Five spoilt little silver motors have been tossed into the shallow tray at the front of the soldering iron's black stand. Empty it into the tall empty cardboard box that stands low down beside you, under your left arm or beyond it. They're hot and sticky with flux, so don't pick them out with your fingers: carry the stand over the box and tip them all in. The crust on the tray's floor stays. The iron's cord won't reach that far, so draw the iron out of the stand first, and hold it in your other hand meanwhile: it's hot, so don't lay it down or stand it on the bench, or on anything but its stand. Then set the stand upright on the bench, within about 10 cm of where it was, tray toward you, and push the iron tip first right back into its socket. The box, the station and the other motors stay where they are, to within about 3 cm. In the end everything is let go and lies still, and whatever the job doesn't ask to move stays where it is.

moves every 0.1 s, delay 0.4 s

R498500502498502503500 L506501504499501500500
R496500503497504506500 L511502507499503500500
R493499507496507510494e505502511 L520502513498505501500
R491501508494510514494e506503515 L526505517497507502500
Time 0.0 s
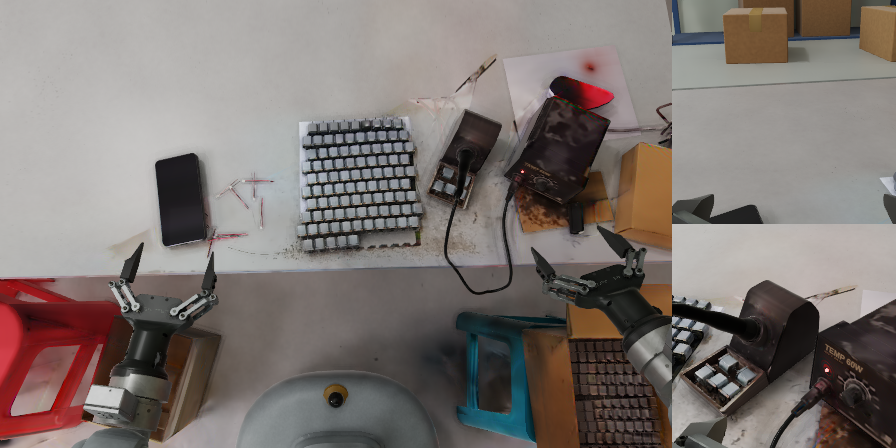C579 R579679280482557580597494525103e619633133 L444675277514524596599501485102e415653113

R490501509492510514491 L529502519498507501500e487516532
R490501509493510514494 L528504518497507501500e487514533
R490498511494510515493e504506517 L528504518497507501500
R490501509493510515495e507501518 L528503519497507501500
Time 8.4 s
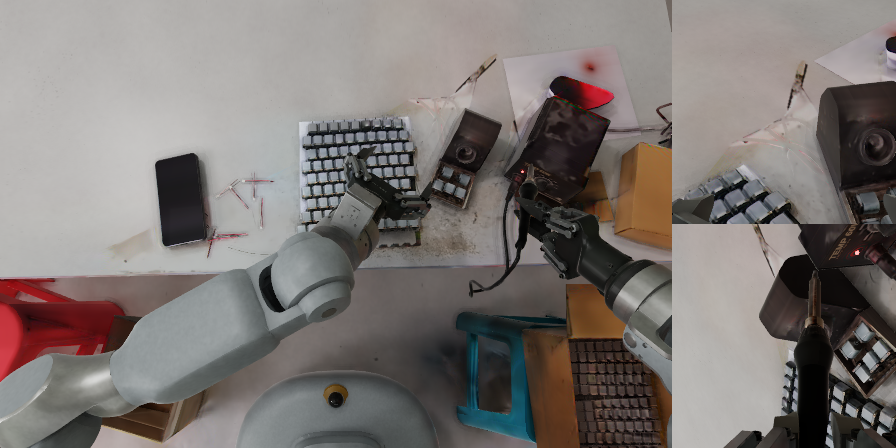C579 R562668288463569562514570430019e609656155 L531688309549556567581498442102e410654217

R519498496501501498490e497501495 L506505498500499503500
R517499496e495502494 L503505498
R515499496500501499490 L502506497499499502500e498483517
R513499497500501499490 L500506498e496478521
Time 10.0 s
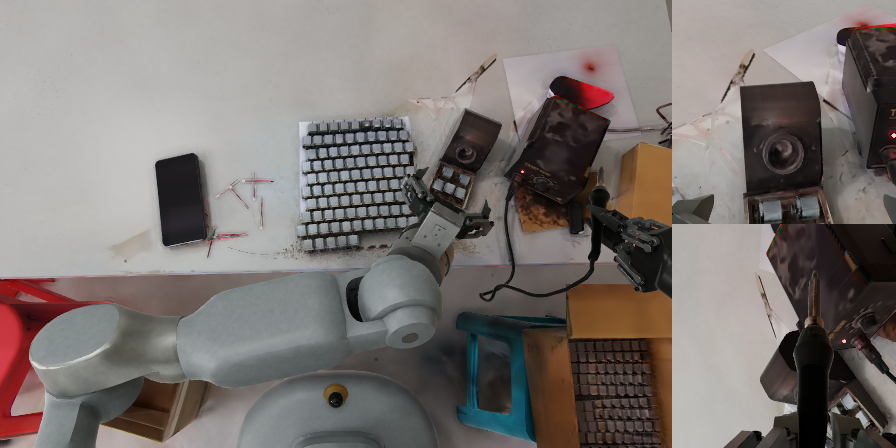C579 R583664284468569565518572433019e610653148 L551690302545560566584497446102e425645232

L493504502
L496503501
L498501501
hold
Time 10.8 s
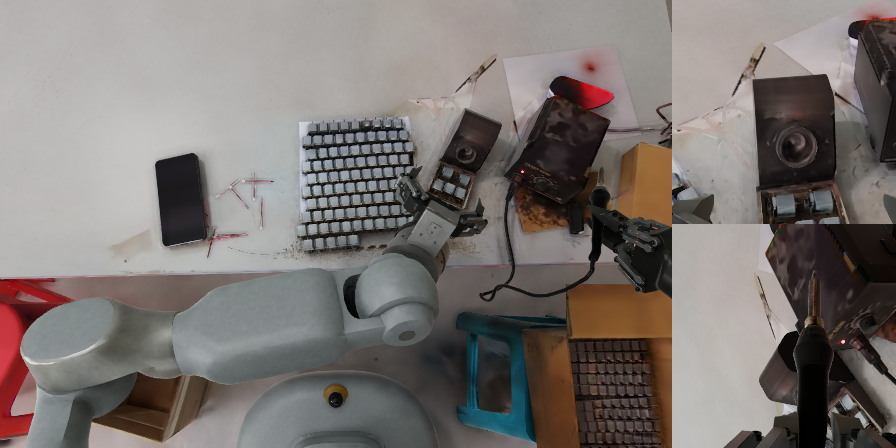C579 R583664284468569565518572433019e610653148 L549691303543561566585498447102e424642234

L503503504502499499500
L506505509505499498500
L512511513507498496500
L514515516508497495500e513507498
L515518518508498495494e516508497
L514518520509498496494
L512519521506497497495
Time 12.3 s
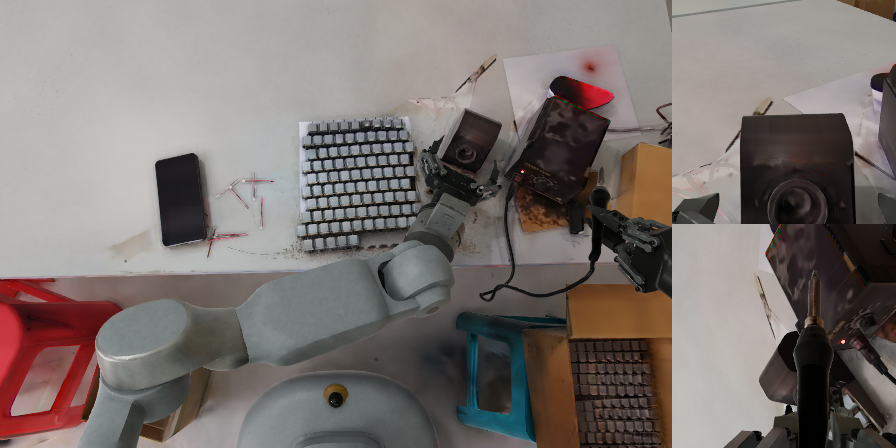C579 R583664284468569565518572433019e610653148 L561702324544541580588499453096e440647233

L501499500500500500460
L501499500500500500460
L501499500500500499460
L501493500
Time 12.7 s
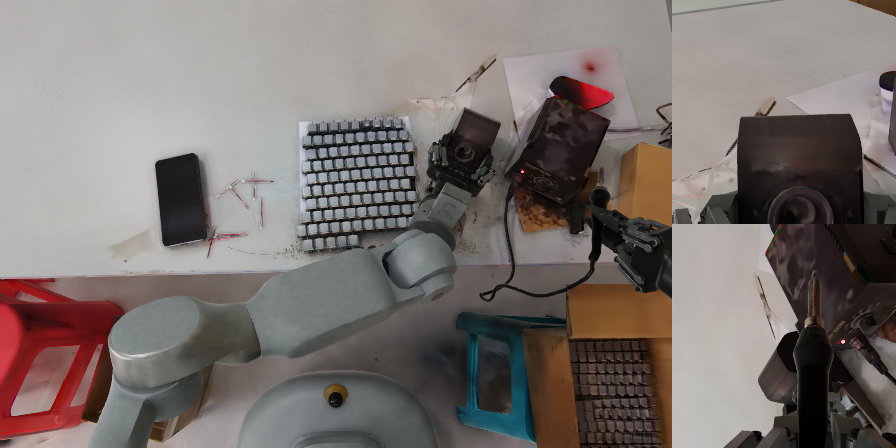C579 R583664284468569565518572433019e610653148 L562704327543541580588500453069e443646233

L501487500
L501473500
L503460500
L495451495502499498490
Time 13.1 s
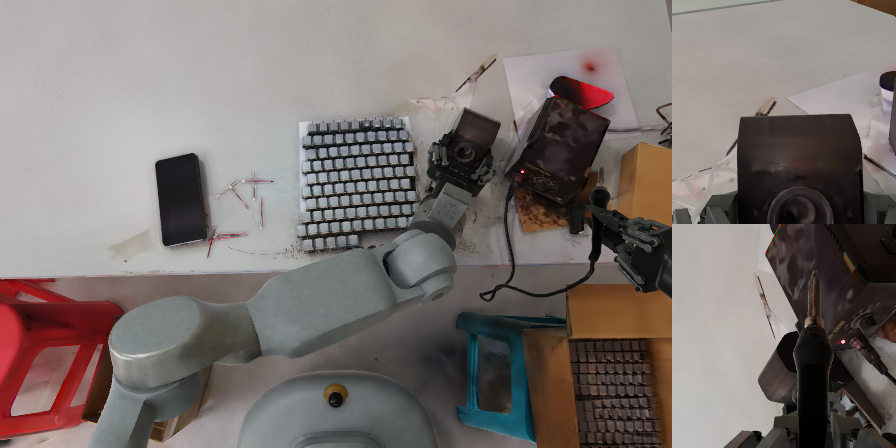C579 R583664284468569565518572433019e610653148 L562704327543541580588500453069e443646234

L485452488501497498490
L478455484501496499490
L479453482501497498490e476502495
L479452481501497497490e477503494
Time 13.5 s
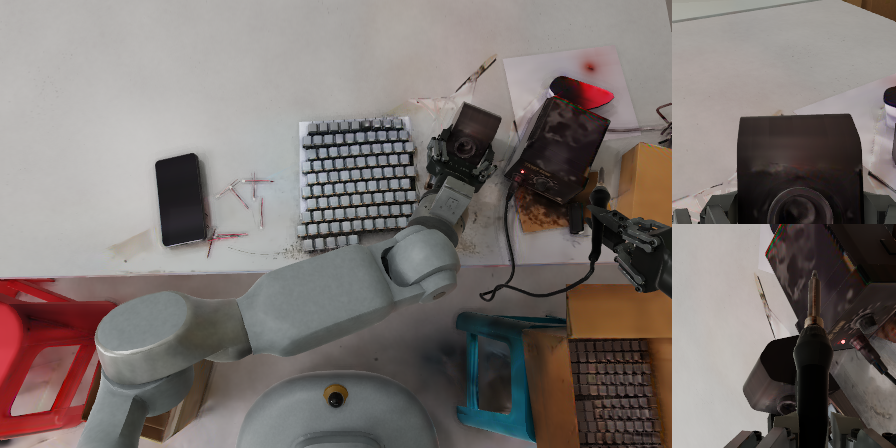C579 R583664284468569565518572433019e610653148 L559696327542542581589500454069e440645235

L477454480501496498490
L476456479501496498490
L477455480502496498490
L487471488502498498490
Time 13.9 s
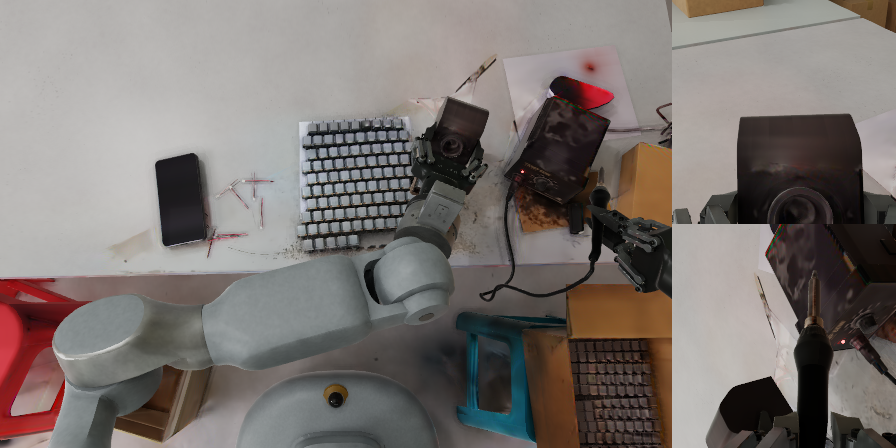C579 R583664284468569565518572433019e610653148 L548681322536543583592501460069e430644234

L500485494
L503495498
L502495500
L502495500
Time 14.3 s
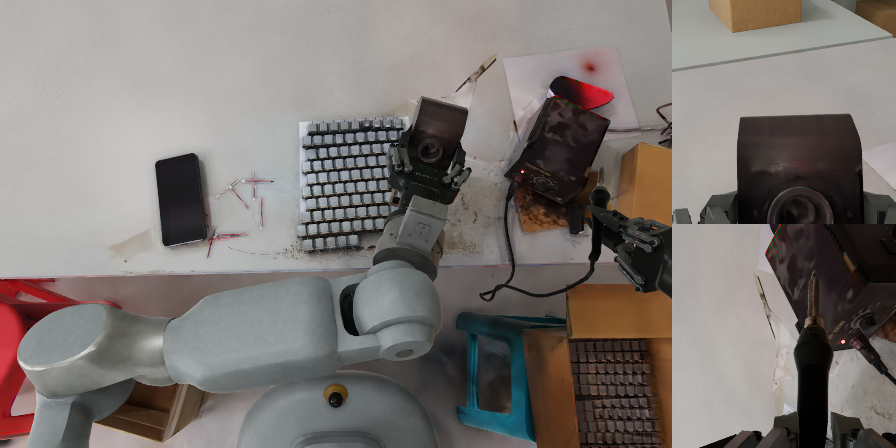C579 R583664284468569565518572433019e610653148 L537667315530542586594501467069e423644233

L502495500
L502495500
L501497500
L501498500
hold
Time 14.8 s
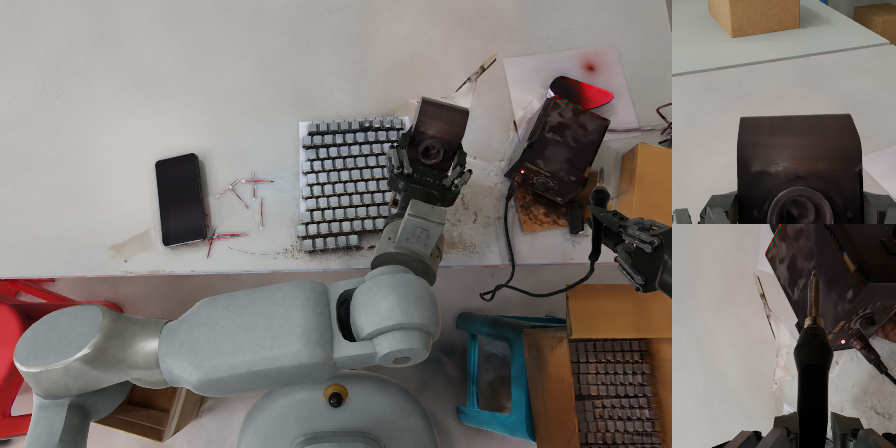C579 R583664284468569565518572433019e610653148 L537666315531541586594500466069e422644233

hold
hold
L498500501e498498500
L490502503501500501490e491495501
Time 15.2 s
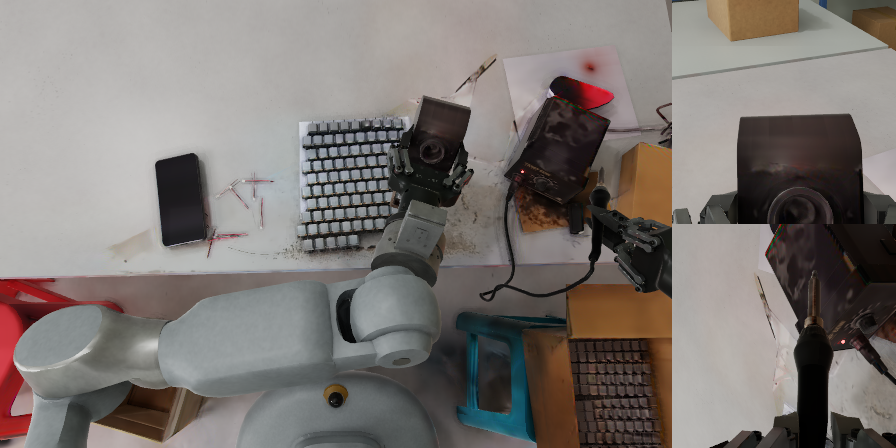C579 R583664284468569565518572433019e610653148 L538665315531541586594500466069e422643233

L477506507502499503490e480490501
L463511510502498505490e471485501
L452513511503498505490e463480500
L441514513504497506490e455474497
L429515513504496507490e451470493
L418515511503495507490e446465487
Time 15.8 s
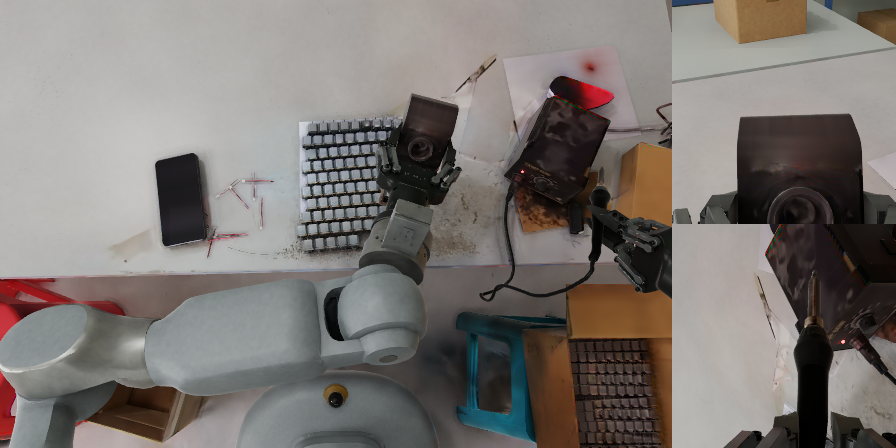C579 R583664284468569565518572433019e610653148 L532666316529540587594502467069e416641232

L406514508502493506490e443461480
L398513503501492506490e443458473
L391510497501491505490e444456465
L386507489501489504490e447456456
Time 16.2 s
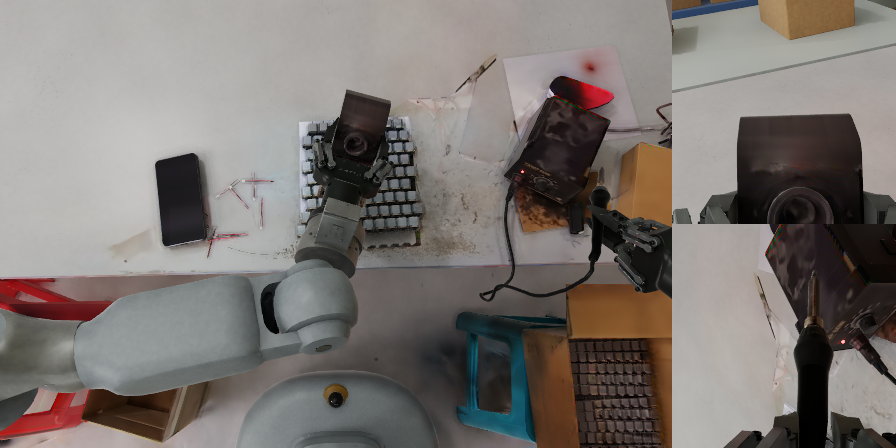C579 R583664284468569565518572433019e610653148 L506673321522538590595511472069e398630229

L382505480500487502490e451457447
L384502470499486500490e457459439
L387500461499484497490e464462432
L394498452500483495490e472468427
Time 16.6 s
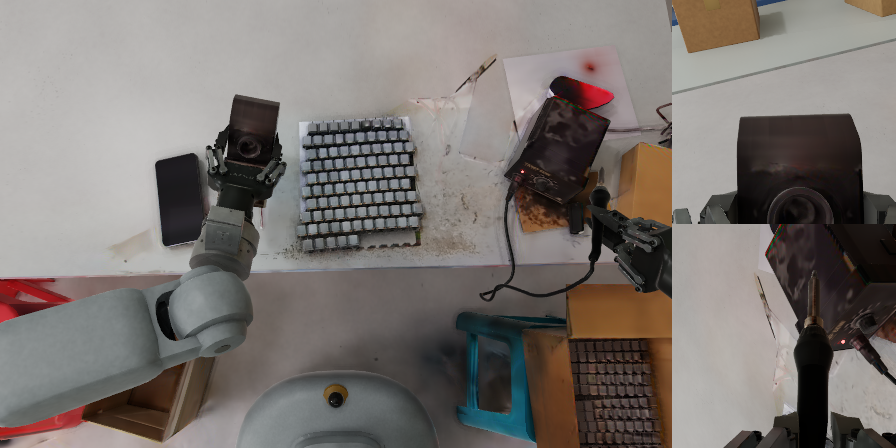C579 R583664284468569565518572433019e610653148 L463678321508537592597518484069e376614217

L405498445501482493490e480474424
L416498439502482492490e488480423
L429498437503482490490e495485424
L440500436503481489490e502490426
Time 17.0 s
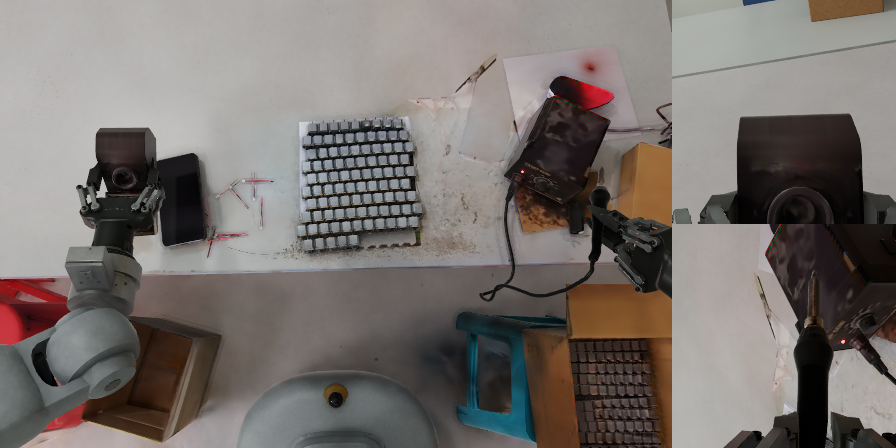C579 R583664284468569565518572433019e610653148 L416678308490537592599516505069e360598191

L453500438504481487490e508499428
L465502441505483487490e513502435
L475501448506485488490e515504443
L483502455505486489490e517507451
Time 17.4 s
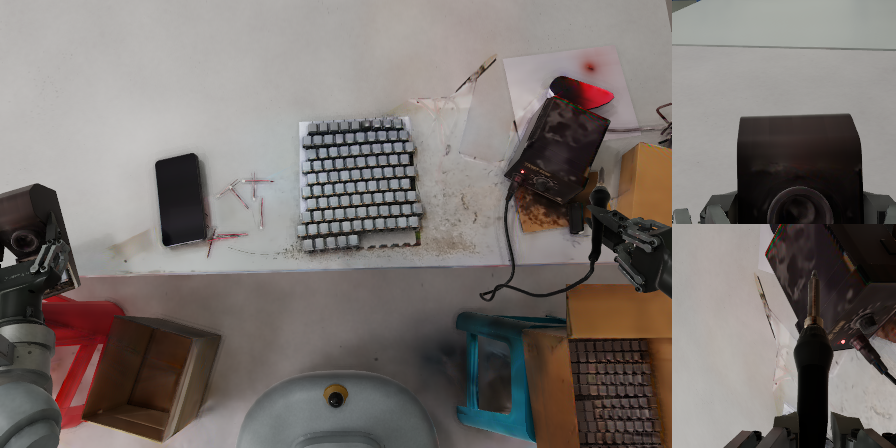C579 R583664284468569565518572433019e610653148 L383676285471536589595503530069e356590161

L489502463505488490490e516508460
L494502471505490492490e514508469
L496503479503492494490e511506478
L498502488502495496490e507504487
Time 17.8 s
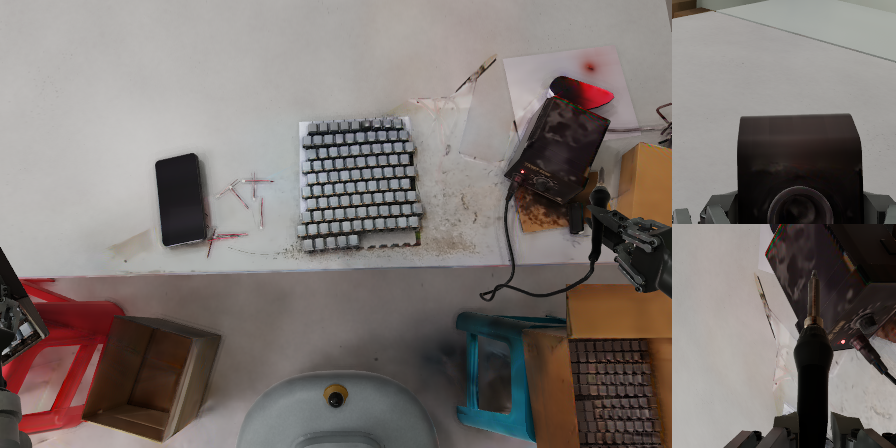C579 R583664284468569565518572433019e610653148 L368675262457535583585484551069e361590135

L499501494e503501494
L499501497
L499501498
L499501498
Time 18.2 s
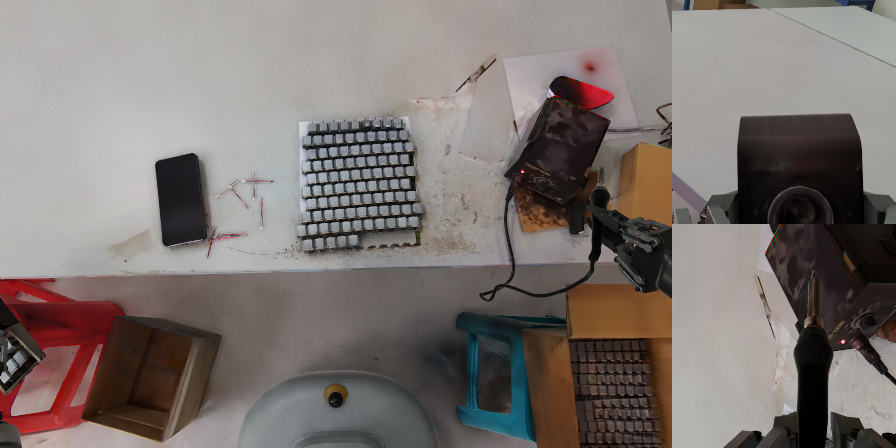C579 R583664284468569565518572433019e610653148 L366675253450535579576473560069e366593124

L498501498
L498502498
L499501499
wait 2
L498507497503500498490
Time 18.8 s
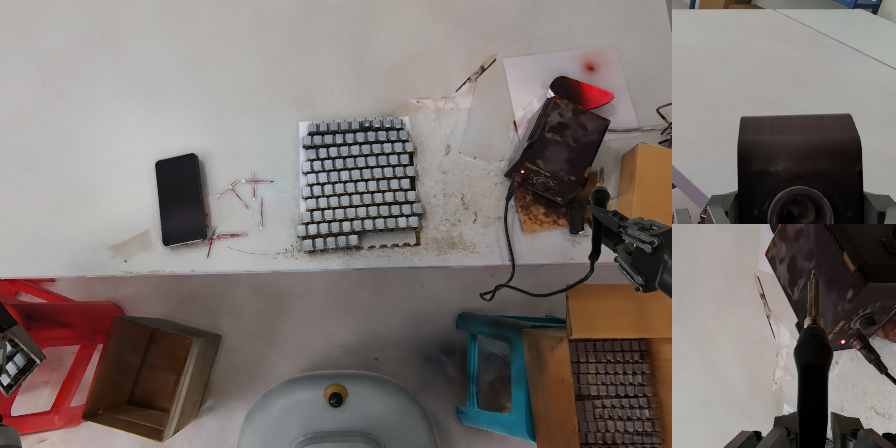C579 R583664284468569565518572433019e610653148 L366675252449535579575472560069e367593123

L497512496506499495490
L493521492510497492490e517527476
L492525492514497489490e526540467
L490530490514496487490
L489529490514496488490
L491528491515497489490e543548470
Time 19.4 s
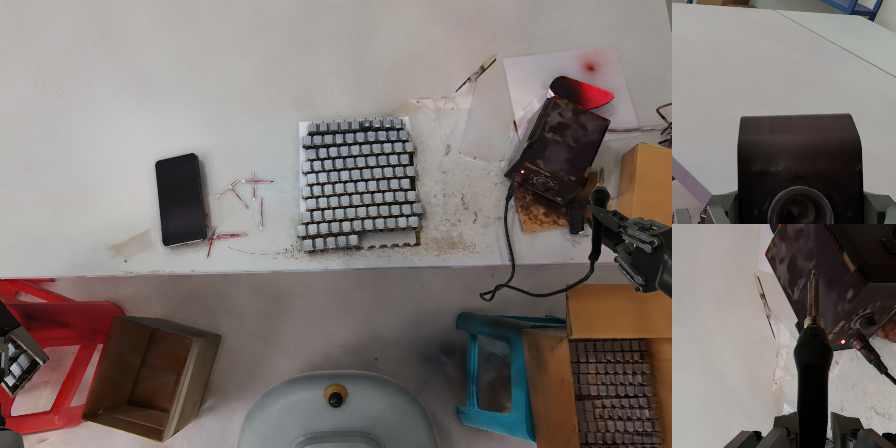C579 R583664284468569565518572433019e610653148 L365677251451532581573464558069e369596121

L491529490515497489490e554554469
L490530489515496488490
L490528491515496488490
L491528491515497488490e549545494
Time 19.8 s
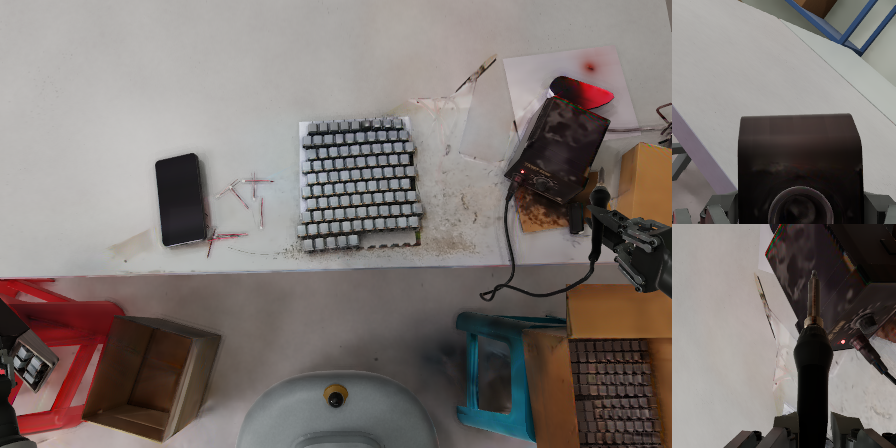C579 R583664284468569565518572433019e610653148 L362686247453522585562440550069e380611111

L492528491515497489490e549544499
L490526490515496489490
L490525491515497489490
L491524491516498489490
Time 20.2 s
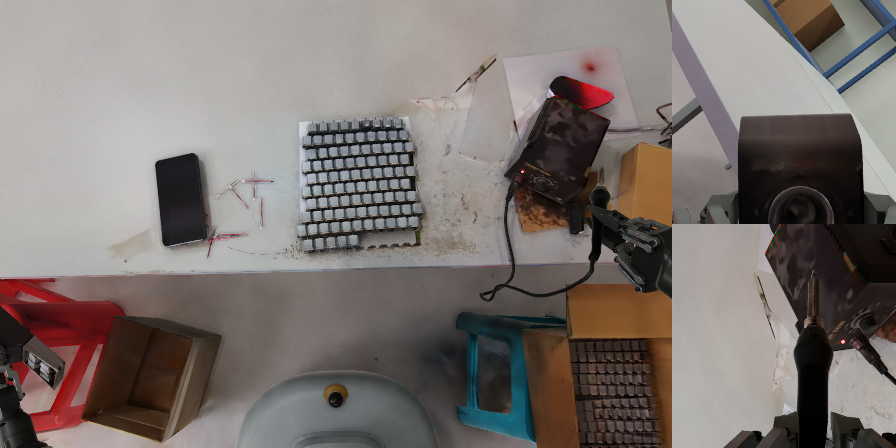C579 R583664284468569565518572433019e610653148 L359696242452511587548420536069e399630103

L492525491516498489490
L492523491516498489490
L492522491515498489490
L492518491516498489490e502521526
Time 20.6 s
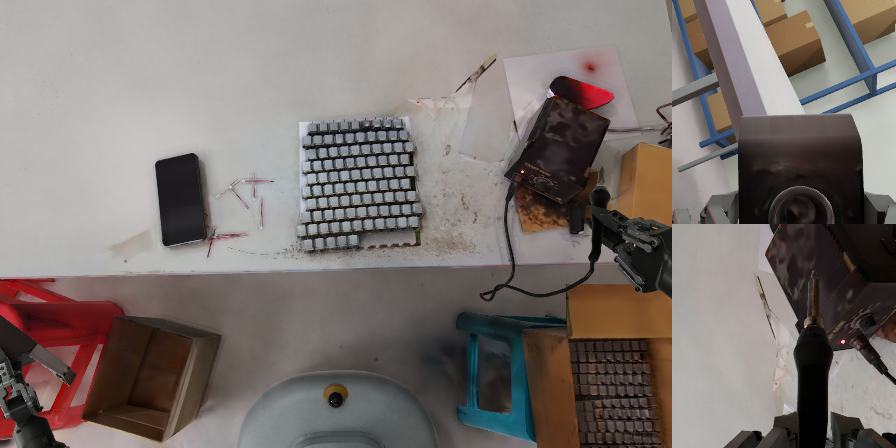C579 R583664284468569565518572433019e610653148 L356705238449499586532407518069e414646106

L493515492516498489490e500519527
L496513494516500489490
L495510493517500489490
L495507493516499489490
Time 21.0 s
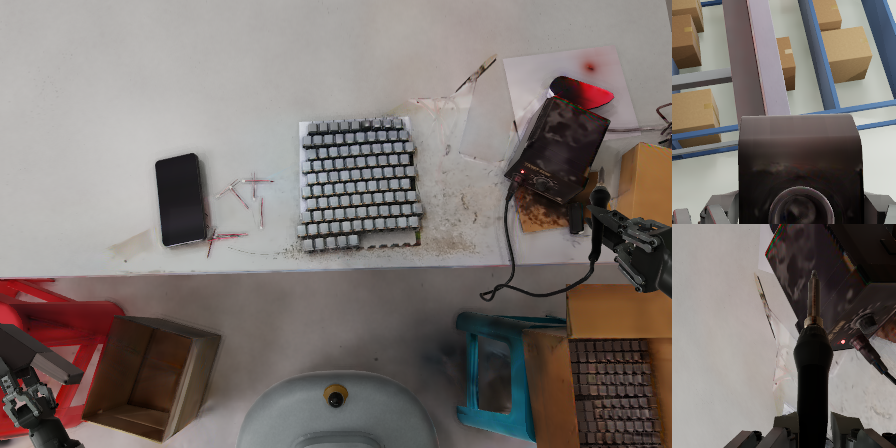C579 R583664284468569565518572433019e610653148 L352713233446487583517402495069e419657116

L495504494516499489490
L497501494517500489490
L496500495517500489490
L496500494517500489490
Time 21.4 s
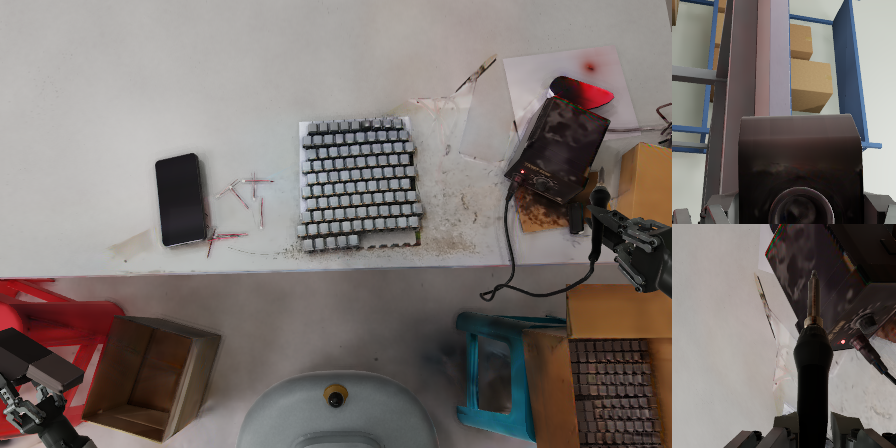C579 R583664284468569565518572433019e610653148 L350717229442476578502404471069e420664126

L496499495517500489490
L498500497510499493490
L499501499503499498490
hold
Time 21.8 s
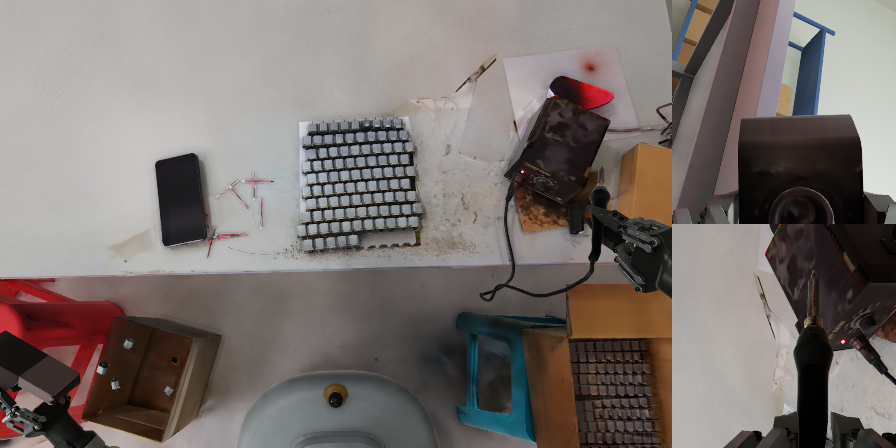C579 R583664284468569565518572433019e610653148 L347718225438466571488415449069e422669135

L499498500
L503490504498501502490
L507482507495502505490
L514469511492504509490
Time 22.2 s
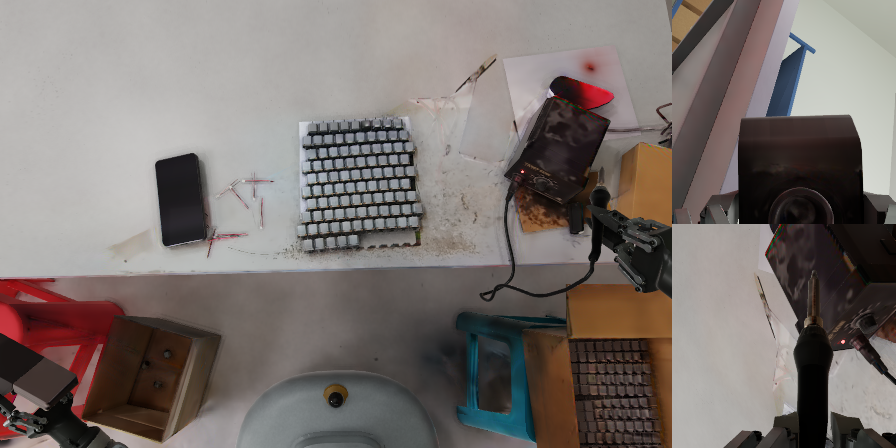C579 R583664284468569565518572433019e610653148 L347719224435463566482422440069e423671140

L519460515490505511490
L521454518489505512490
L520452518489505512490
L521451519490506512490
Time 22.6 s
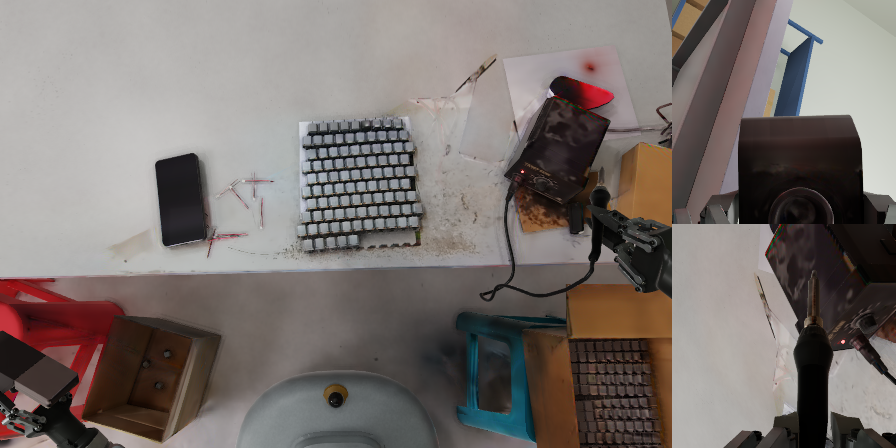C579 R583664284468569565518572433019e610653148 L349715226438465570486417446069e422668134

L521451518490506512490
L522452518489505512490
L523451518489505512490e476463474
L523451518489506512490e473461478
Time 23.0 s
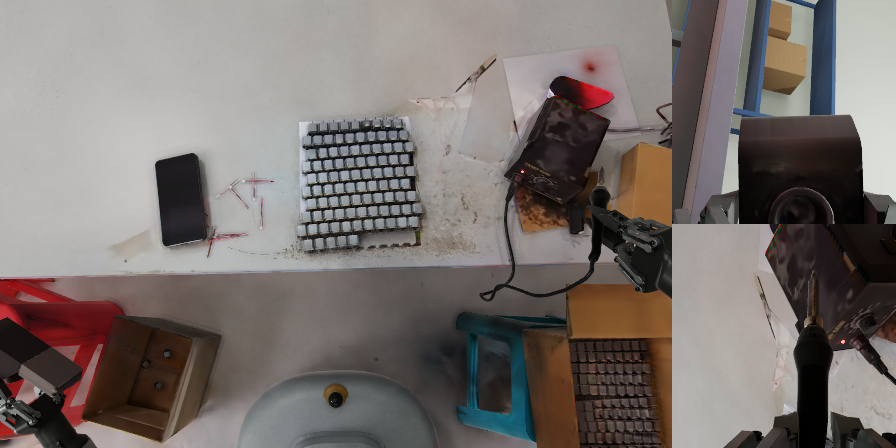C579 R583664284468569565518572433019e610653148 L358700233448471580498406465069e420658117

L526452520489506512490
L525453518489505512490
L524452518489506512490
L524452518489506512490
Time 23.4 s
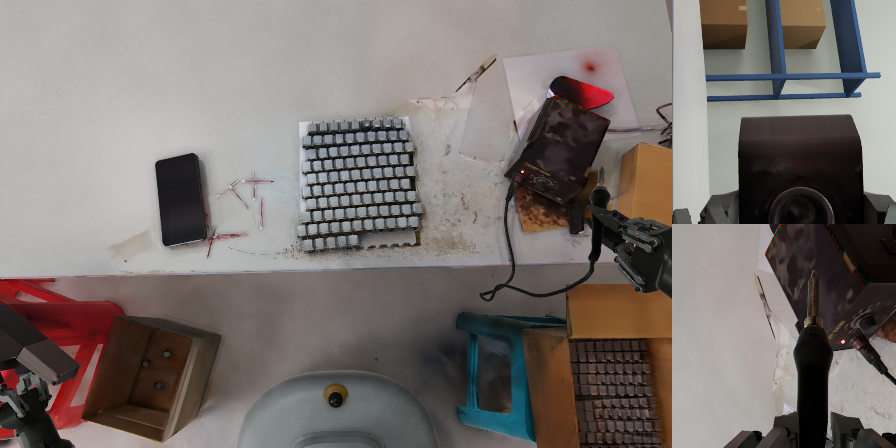C579 R583664284468569565518572433019e610653148 L366684241458480588513402484069e413644105

L525452518489506512490
L526453518489506512490
L526452518489506512490
L527452518489505512490e483467502
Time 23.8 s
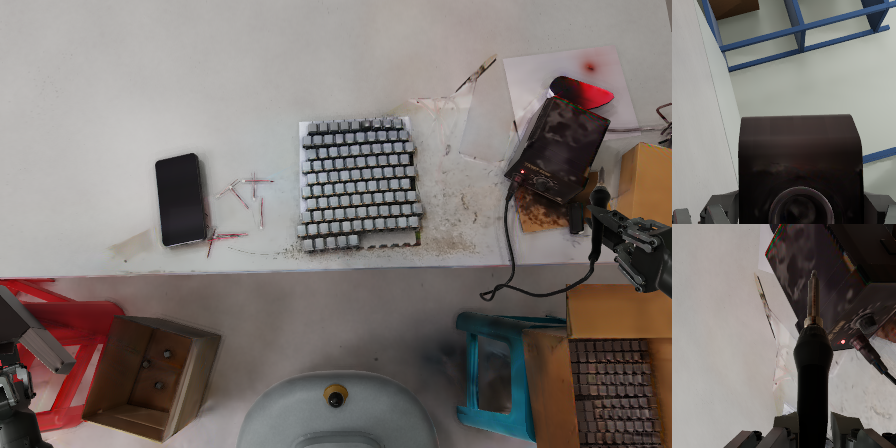C579 R583664284468569565518572433019e610653148 L375669249467492594530405502069e403628099

L527452518488505512490e486472503
L518468511494504506490
L511483505500503502490
hold
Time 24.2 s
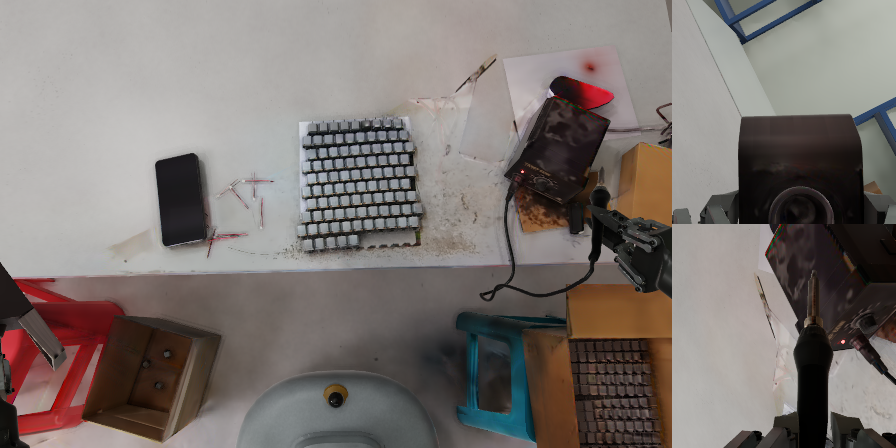C579 R583664284468569565518572433019e610653148 L384654256473506596547413518069e392611099

hold
hold
hold
L500500501e499500501
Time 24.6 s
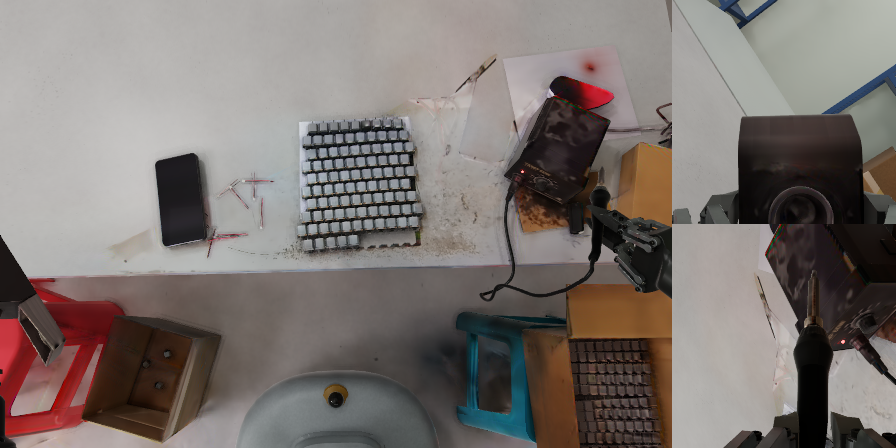C579 R583664284468569565518572433019e610653148 L390644260477511597554419523069e389605099

L501503503499502502490e494498504
L501508506497504504490e488494509
L500512509494506507490e482491514
L500516512493507509490e477488520
L500518515492508511490e473487526
L501521517491510513490e471485531
L500522521491511515490e469483537
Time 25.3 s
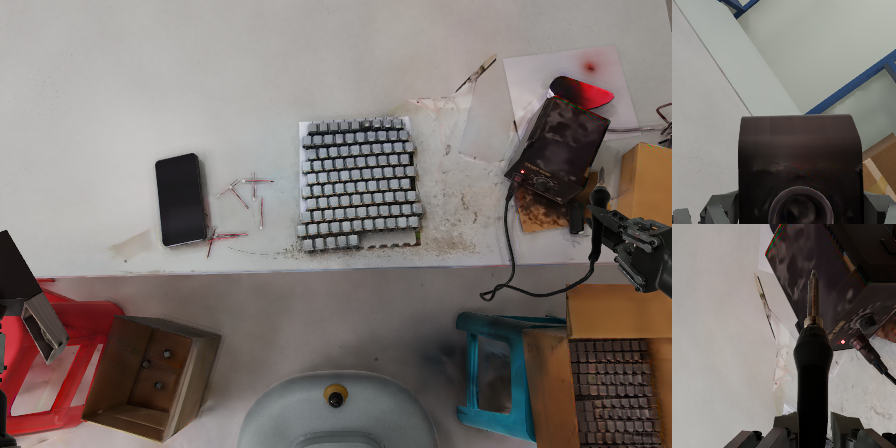C579 R583664284468569565518572433019e610653148 L391647262480514597558422523069e385603102

L501523525491512516490e468484544
L503524529491513517490e469484551
L505523534491513518490e471485557
L509522539492514518490e475488564
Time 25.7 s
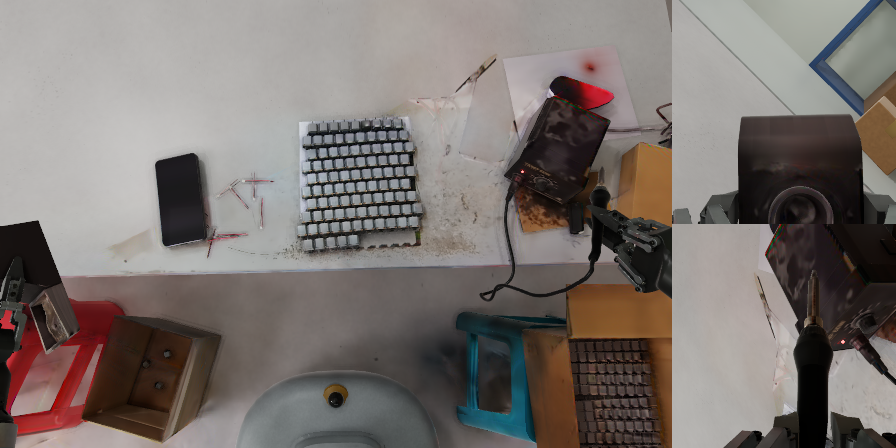C579 R583664284468569565518572433019e610653148 L393655269491523597573435523069e374598113

L515519544494514518490e479491569
L520519548495514518490e485496573
L529517551496514518490e492501577
L538515554498514517490e499506579
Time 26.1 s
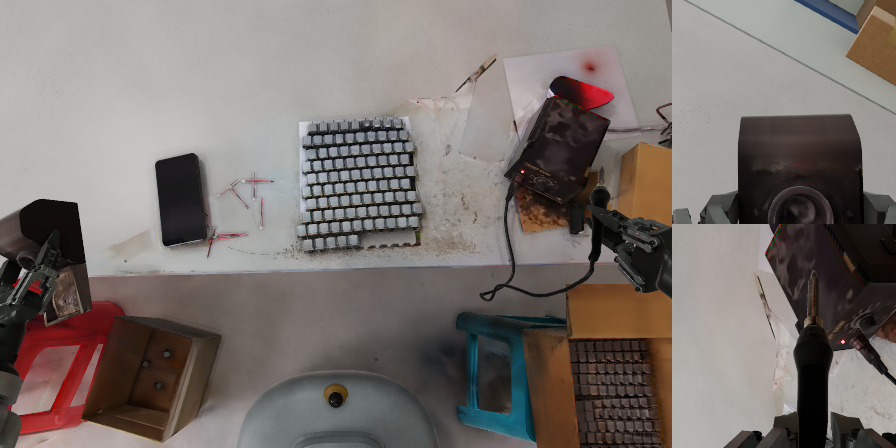C579 R583664284468569565518572433019e610653148 L398666281503536593590458514069e362592135

L550513556500514515490e506512580
L559513555501513513490e514517579
L567511552502512511490e522521576
L577508549503511509490e530526573
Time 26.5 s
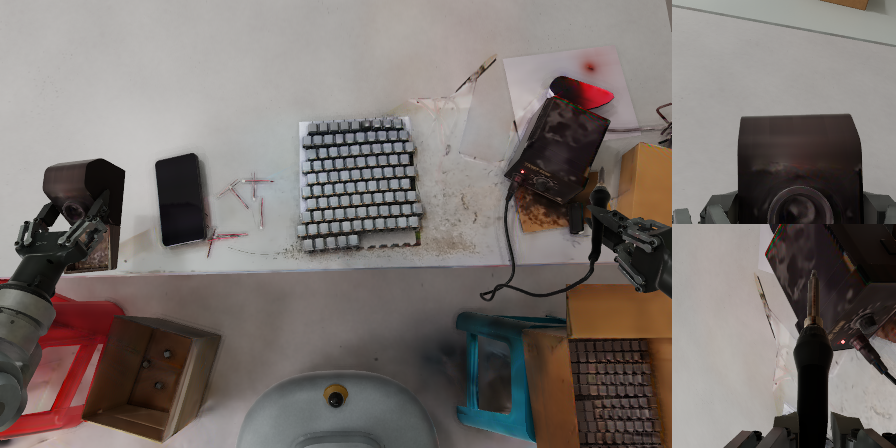C579 R583664284468569565518572433019e610653148 L411675299512545588598482495069e356591166

L584506543504510507490e537531567
L590503536504509505490e543534561
L592501529504507503490e548536553
L593499523504506501490e552537546
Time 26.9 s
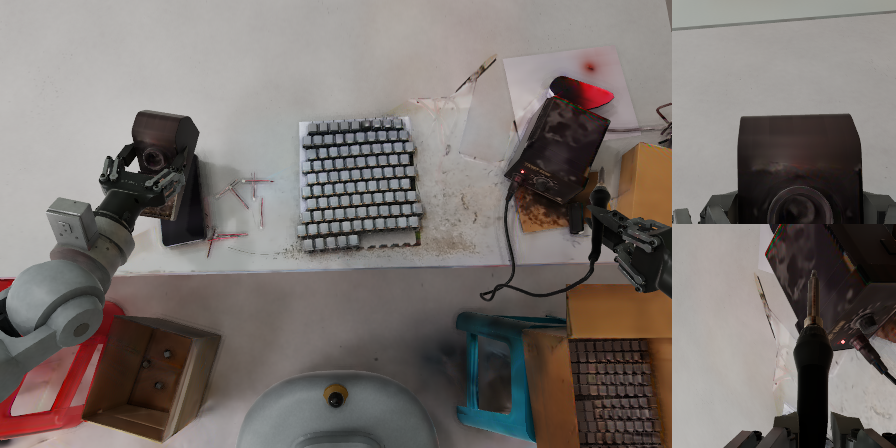C579 R583664284468569565518572433019e610653148 L439682319522548585597500475069e362598198

L592497516504504500490e555537538
L587495510503503499490e557536531
L584494504502502498490e556534523
L577492500501501497490e555531517
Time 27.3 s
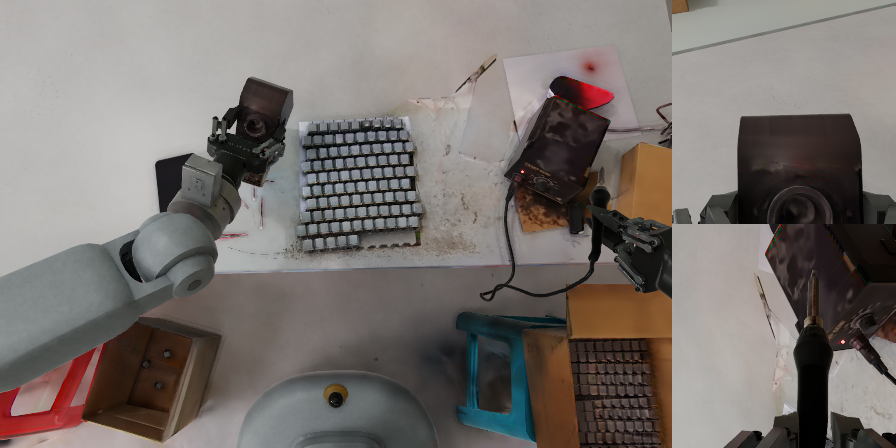C579 R583664284468569565518572433019e610653148 L478684332531545584592507462069e380612222

L571492496500501497490e553528511
L563491494500500497490e549524507
L554491493500499497490e545521503
L546492492499499497490e540517500
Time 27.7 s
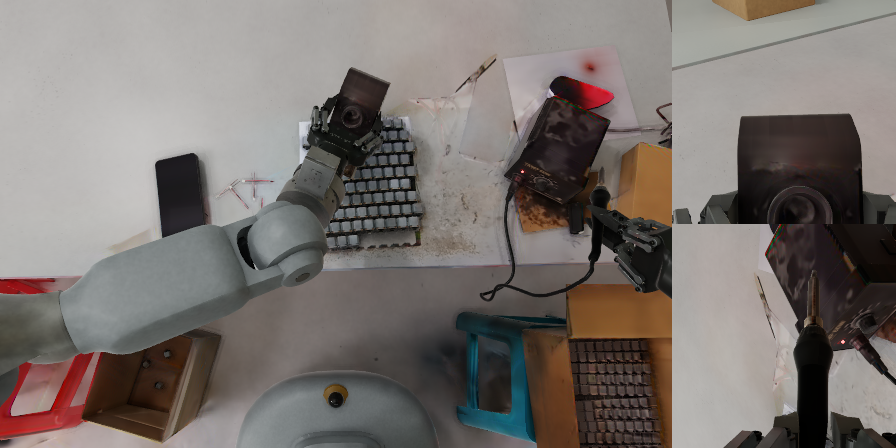C579 R583664284468569565518572433019e610653148 L516682334537542583590507457069e402627235

L537493493499499497490e533514499
L528494495e527510498
L519496496499498499490e520507498
L510497499e512504499
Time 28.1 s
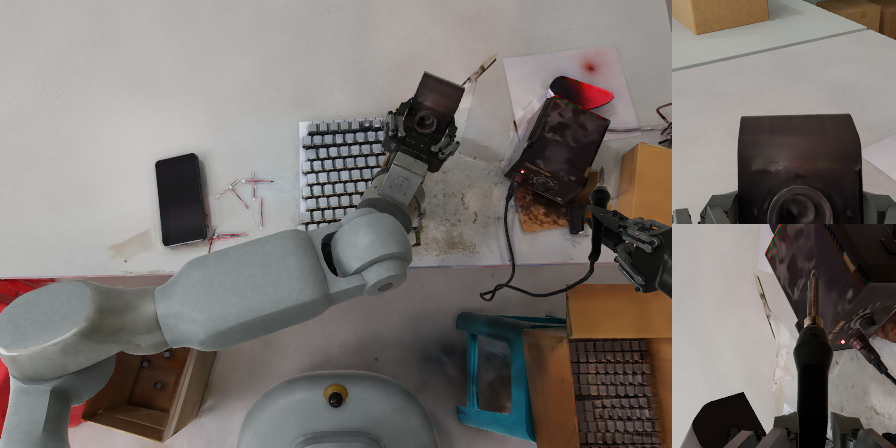C579 R583664284468569565518572433019e610653148 L542679330540541582589502455069e422636238

L502498502e504501500
L498499503
L498499502
L498499502
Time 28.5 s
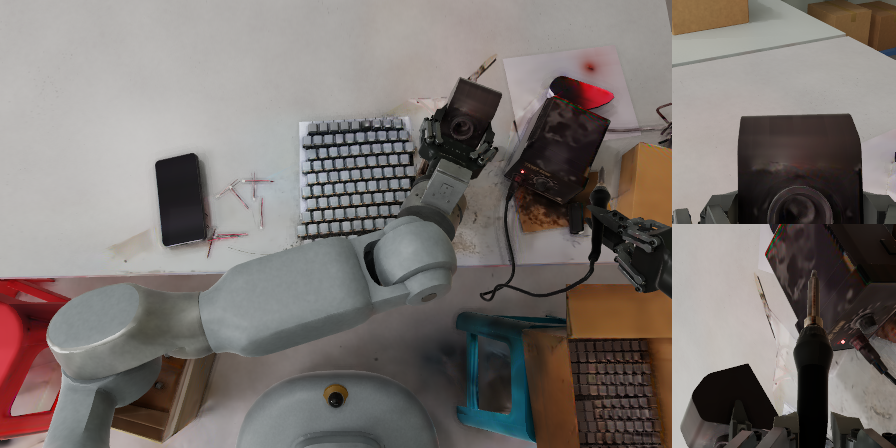C579 R583664284468569565518572433019e610653148 L554677327541541581590499456069e432640237

L498499502
L499499502
hold
hold
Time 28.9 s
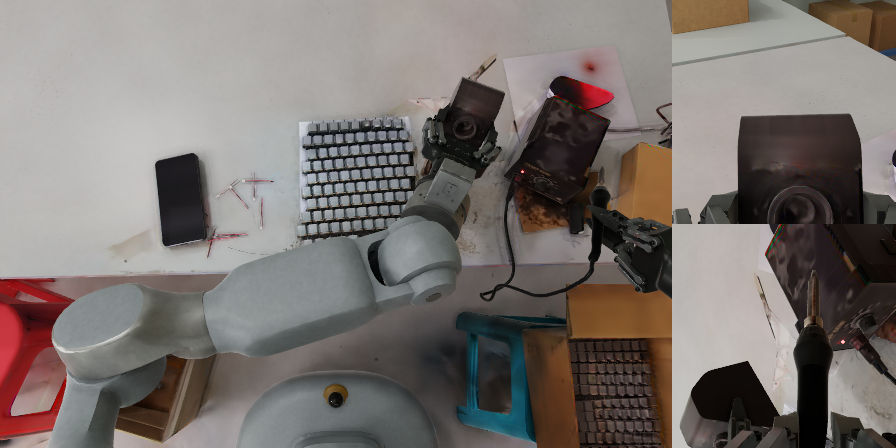C579 R583664284468569565518572433019e610653148 L554677327540541582590499456069e433641237

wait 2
L504504500501501500490
L507510500
L513522499500502500490
L517531498499503500490
L515535499
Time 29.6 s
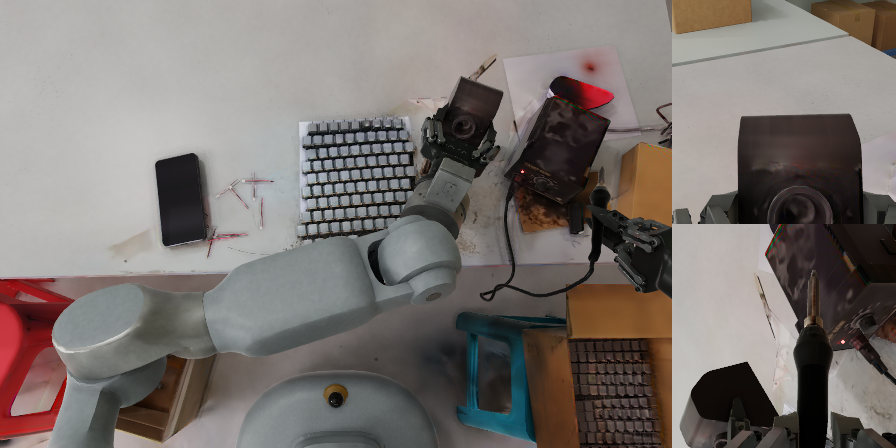C579 R583664284468569565518572433019e610653148 L554677328540541582590499457069e433641237

L511534500499501501490
L506534500
L502534499
L499532499e505504497
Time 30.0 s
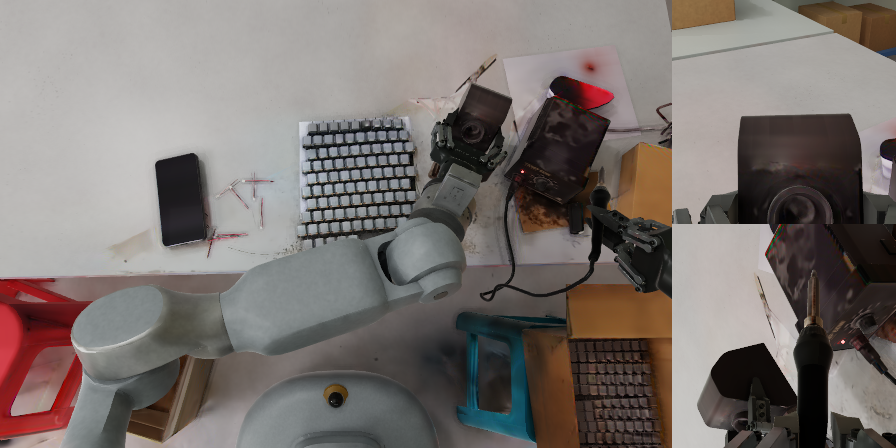C579 R583664284468569565518572433019e610653148 L560684328543540581589499454069e437642236

L499529499e504503498
L499523499
L499518499
L500511498
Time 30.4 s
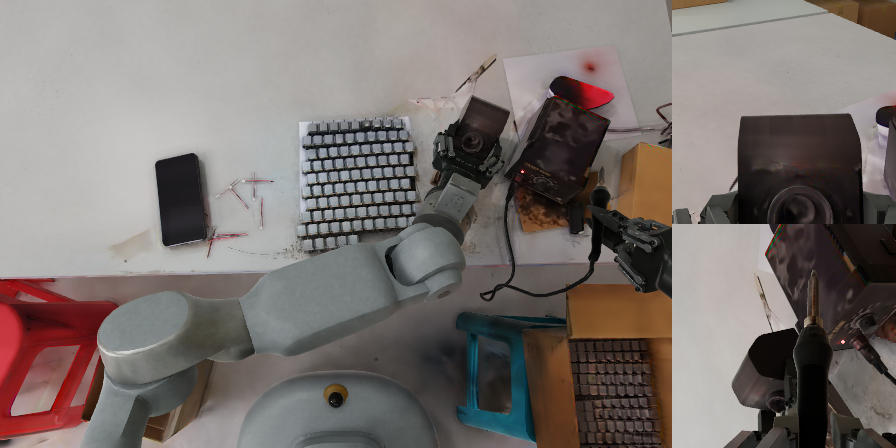C579 R583664284468569565518572433019e610653148 L562696328543540581588499453069e442645235

L501505497
L501502498500501500528
L501502498500501500528
L501504497500501500524
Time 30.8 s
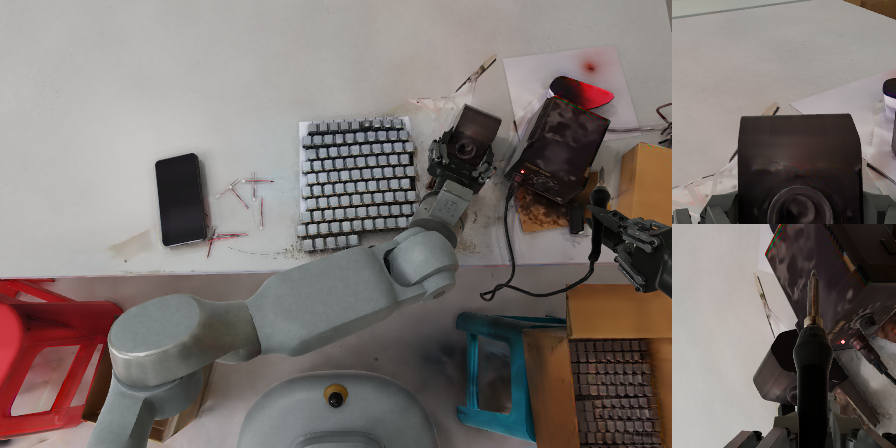C579 R583664284468569565518572433019e610653148 L562703328543541581589499453069e444646234

L500506496499501500508
L499506497
L498505498
L499504499
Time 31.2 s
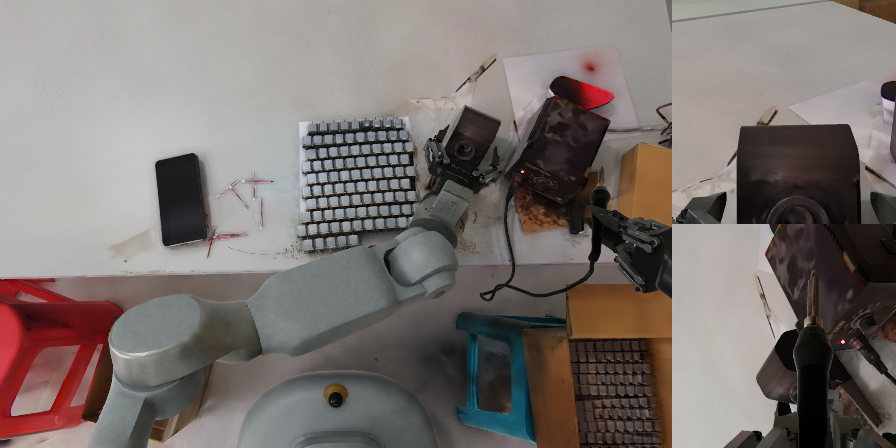C579 R583664284468569565518572433019e610653148 L562702329543540581588499453091e444646234

L500502499
L499492498
L497483496
R496501501 L497469495
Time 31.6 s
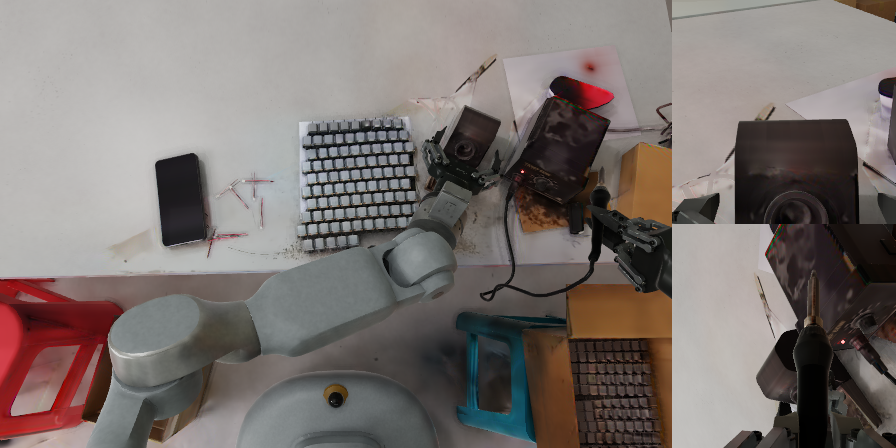C579 R583664284468569565518572433019e610653148 L562703328544540580588499452095e443646234

R492503503 L498461495
R490503503 L499464495
R481504506499500502490 L489470496499504500500
R473507509499500504490 L478474497498507502500
